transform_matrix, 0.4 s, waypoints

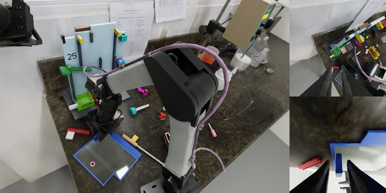R 255 -59 23, -16 31 -94, -88 -47 0, 33. L 384 57 341, 46 -43 -78, -32 -90 30, 17. Camera -34 6 597, 54 -41 -74, -41 -89 20
right matrix: 0.442 -0.882 -0.163 0.255 -0.827 -0.471 0.307 -0.059 -0.348 -0.001 -0.938 0.023; gripper: 0.033
left matrix: 0.826 -0.323 0.462 0.384 -0.111 -0.896 -0.430 0.057 0.553 0.304 -0.776 0.341; gripper: 0.017

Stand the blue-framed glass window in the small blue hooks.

right matrix: 0.442 -0.882 -0.163 0.255 -0.826 -0.471 0.309 -0.059 -0.349 -0.001 -0.937 0.023; gripper: 0.000
left gripper: 0.016
